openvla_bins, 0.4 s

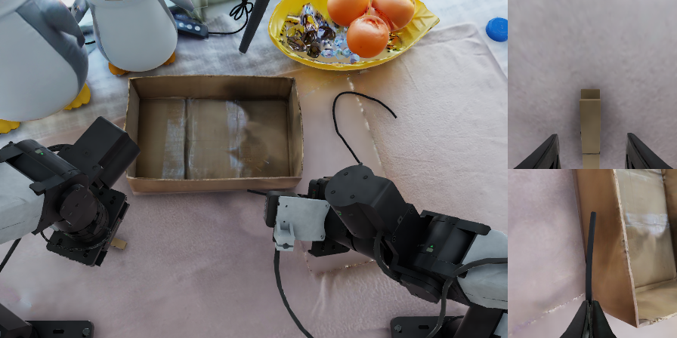R 62 45 679, -54 -21 81, 10 -98 -19, 3. L -221 99 685, -5 36 93, 34 -87 36, 44. Camera 709, 5 -36 -93

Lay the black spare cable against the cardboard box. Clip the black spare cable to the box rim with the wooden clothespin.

128 128 128 128 128 128 0 128 128 128 127 128 128 114
